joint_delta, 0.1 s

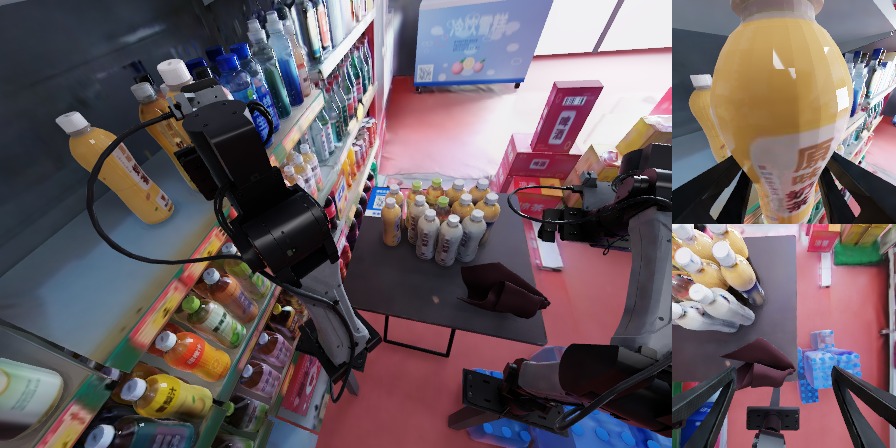R joints -12 78 97 -83 -6 -12, 279 -273 303, 46 1 -89, 1 -100 -1, 98. L joints 55 66 142 -75 1 1, 91 351 620, 59 81 2, 81 -59 -2, 60. Camera -182 34 799, 60 31 -74, 30 -94 -15

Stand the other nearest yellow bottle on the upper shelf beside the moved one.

L609490500572482493459
